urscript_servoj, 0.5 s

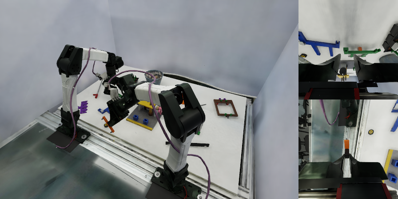R joints 62 90 66 -33 -42 -12, 66 55 144, -41 67 -62, 89 13 -44, 14. L joints -4 110 85 -64 -2 -94, 363 251 67, 2 3 -100, 100 1 2, 47. Camera -290 -340 692, 68 37 -63, 47 -88 -1
servoj([1.0866, 1.5636, 1.1439, -0.5794, -0.7307, -0.2097]) # right
rq_move(215) # right
servoj([-0.0736, 1.9233, 1.4830, -1.1132, -0.0366, -1.6417]) # left
rq_move(118) # left

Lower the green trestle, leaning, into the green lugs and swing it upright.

rq_move(255) # right
servoj([-0.0750, 1.9571, 1.4388, -1.0614, -0.0575, -1.6431]) # left
rq_move(116) # left
